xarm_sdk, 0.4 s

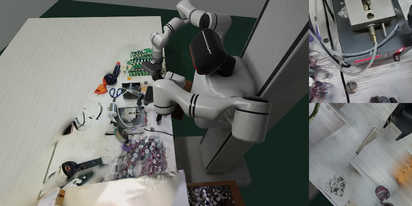R 226 -344 51, 0 0 -100, 73 -68 0, 23. L 227 -69 50, 17 -4 -98, -23 -97 0, 23. Camera 265 493 924, -2 -61 -79, -100 3 0
right.set_servo_cartesian([226.2, -344.0, 50.8, 179.8, -0.2, 47.2])
right.set_gripper_position(308)
left.set_servo_cartesian([227.2, -69.2, 49.9, 179.8, -10.0, -13.2])
left.set_gripper_position(306)

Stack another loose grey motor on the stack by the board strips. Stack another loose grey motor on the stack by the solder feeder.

right.set_servo_cartesian([233.3, -332.3, 46.4, 179.8, -0.2, 47.4])
right.set_gripper_position(0)
left.set_servo_cartesian([224.7, -63.7, 46.4, 179.7, -10.2, -12.9])
left.set_gripper_position(0)
